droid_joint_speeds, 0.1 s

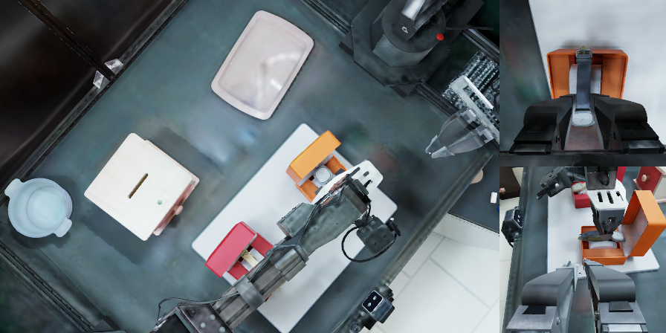R joints 84 -20 52 118 -79 -60, -167 -264 185, 15 84 -51, 99 -17 2, 0. L joints -9 48 -40 0 73 87, -92 -123 68, -2 -16 -99, 14 98 -16, 13. Camera 11 13 848, 7 -7 -100, -76 -65 0

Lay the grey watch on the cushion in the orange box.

[0.00, 0.00, 0.00, 0.00, 0.00, 0.00, 1.00, 0.01, 0.03, -0.07, -0.02, 0.06, 0.02, 1.00]
